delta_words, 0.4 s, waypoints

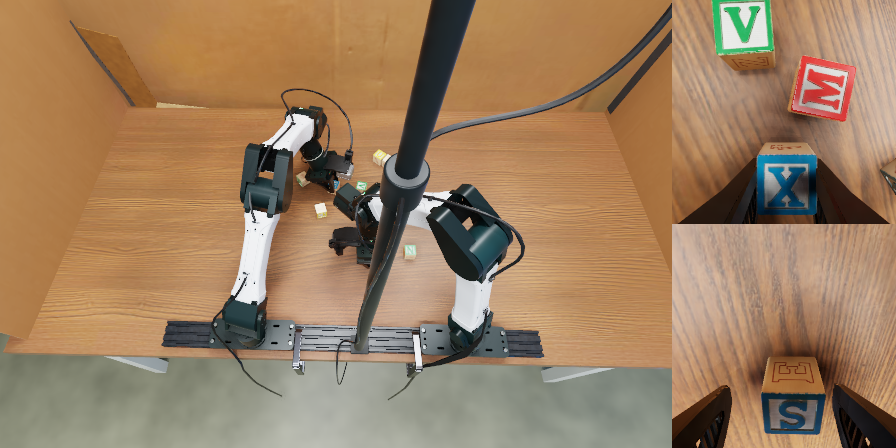R 75 903 410, 3 100 -3, 2 3 100, 60. L -23 904 633, 39 91 -17, -32 -4 -95, 29. Camera 930, -1 87 49, 100 1 0

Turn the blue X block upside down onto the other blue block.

R left 22 up 80 away 26 tipaway 3 cw 6 tipleft 10 close 1 L right 16 up 71 away 27 tipaway 1 ccw 13 tipright 4 close 29
